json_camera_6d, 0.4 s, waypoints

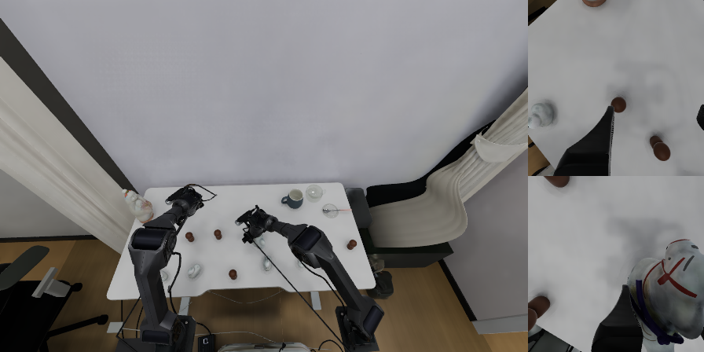R -45 285 1019, -10 54 83, 75 -51 42, 54. L -350 175 973, -36 43 83, 60 -58 56, 90. Camera 1057, 1 -63 -78
{"right": {"position": [-0.045, 0.285, 1.019], "rotation": [-0.658, -0.666, 0.350, 0.746, -0.514, 0.425], "gripper": 0.054}, "left": {"position": [-0.350, 0.175, 0.973], "rotation": [-0.717, -0.695, 0.050, 0.598, -0.576, 0.558], "gripper": 0.090}}

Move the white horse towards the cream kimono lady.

{"right": {"position": [-0.078, 0.314, 1.034], "rotation": [-0.560, -0.736, 0.380, 0.822, -0.436, 0.365], "gripper": 0.013}, "left": {"position": [-0.350, 0.175, 0.973], "rotation": [-0.717, -0.696, 0.050, 0.598, -0.576, 0.558], "gripper": 0.090}}
